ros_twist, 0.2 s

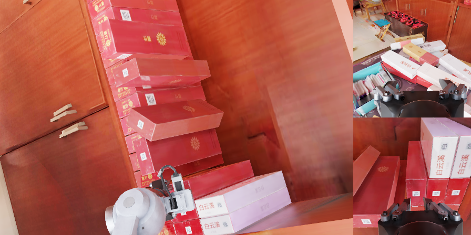R 270 -838 406, 31 -81 -50, -93 -36 0, 27. L 299 323 378, 78 -23 -58, -27 -96 1, 90. Camera 18 -19 1227, 36 -66 -65, -2 -71 71

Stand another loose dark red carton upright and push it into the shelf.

right_twist: {linear: {x: 0.000, y: 0.005, z: 0.006}, angular: {x: 0.00, y: 0.00, z: 0.00}}
right_gripper: {position: 0.026}
left_twist: {linear: {x: 0.000, y: 0.000, z: 0.000}, angular: {x: 0.00, y: 0.00, z: 0.00}}
left_gripper: {position: 0.090}
